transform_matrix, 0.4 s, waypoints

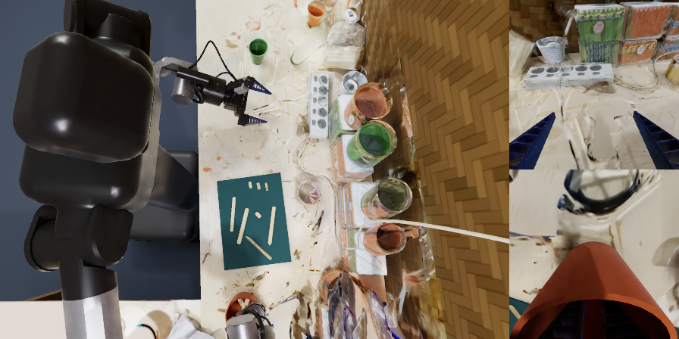R 287 -435 49, 1 0 -100, -79 -62 0, 20. L 334 228 84, 95 -12 -30, -12 -99 3, 103. Camera 309 -190 1102, -1 19 -98, 100 4 0
right matrix: 0.618 -0.786 0.005 0.287 -0.787 -0.618 0.000 -0.435 0.003 -0.005 -1.000 0.049; gripper: 0.020
left matrix: 0.299 -0.116 0.947 0.334 -0.010 -0.993 -0.119 0.228 0.954 0.026 -0.298 0.084; gripper: 0.103

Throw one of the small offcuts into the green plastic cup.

right matrix: 0.618 -0.786 0.004 0.286 -0.786 -0.618 0.002 -0.435 0.000 -0.004 -1.000 0.056
left matrix: 0.331 -0.125 0.935 0.333 -0.029 -0.992 -0.122 0.225 0.943 0.013 -0.332 0.084; gripper: 0.064
